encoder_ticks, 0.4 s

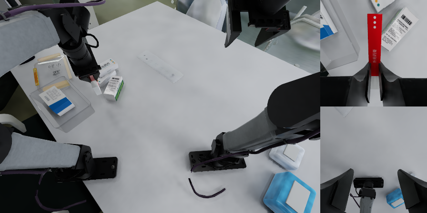R joints -11 85 110 -88 -4 -9, 271 -273 319, 46 -1 -89, -2 -100 0, 87. L joints -8 80 68 -55 -14 -28, 294 215 161, 40 19 -89, 39 -92 -2, 13. Camera -83 -2 552, 52 -6 -85, -7 -100 3
1926,3020,3303,1045,1997,1949,87,1959,2961,2819,1425,1886,1729,13

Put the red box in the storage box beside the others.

1926,3020,3303,1045,1997,1949,87,2124,2917,2782,1434,1913,1785,6
